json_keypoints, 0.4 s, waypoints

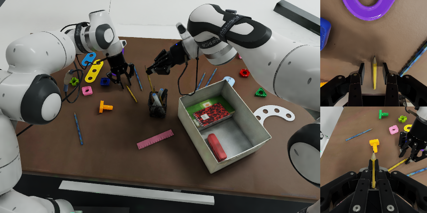R 515 61 221, -20 82 -54, 97 10 -20, 6. L 593 200 15, -35 -24 -90, 57 -82 0, 37. Camera -8 -38 847, 51 6 -86, 9 -100 -2
{"right": {"points": [538.8, -36.5, 286.4, 502.4, 60.0, 223.6, 528.1, 62.7, 218.3]}, "left": {"points": [634.9, 229.6, 123.4, 609.2, 176.9, 14.8, 576.4, 223.8, 14.9]}}

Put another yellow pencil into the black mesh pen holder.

{"right": {"points": [516.1, -25.7, 285.3, 476.1, 66.1, 218.5, 495.5, 70.1, 215.4]}, "left": {"points": [634.4, 227.9, 120.3, 609.1, 175.6, 11.4, 576.1, 222.8, 11.6]}}
